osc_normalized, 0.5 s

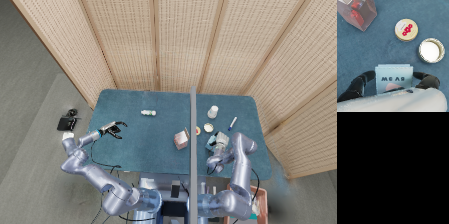R 406 -259 111, 21 40 -89, 88 -48 0, 70, tips -1 86 130, -10 144 143, -21 78 98, -34 85 78, -49 82 68. L 382 356 194, -18 -94 -29, 96 -10 -26, 91, tips -11 73 138, -1 151 141, 12 80 93, 28 85 80, 45 83 72. Camera -24 42 1208, 50 2 -87, 7 -100 2

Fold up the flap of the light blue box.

[-0.045, -0.077, 0.075, 0.461, -0.252, -0.002, -0.07, 0.000, 0.000, 0.000, 0.000, 0.000, 0.000, 0.000, 0.000, 0.000, 0.000, 0.000, 0.000, 0.000, 0.000, 0.000, 0.000, 0.000, 0.000, 0.000, 0.000, 0.000, -1.00, 0.000, 0.000, 0.000, 0.000, 0.000, 0.000, 0.000, 0.000, 0.000, 0.000, 0.000, 0.000, 0.000, 0.000, 0.000]
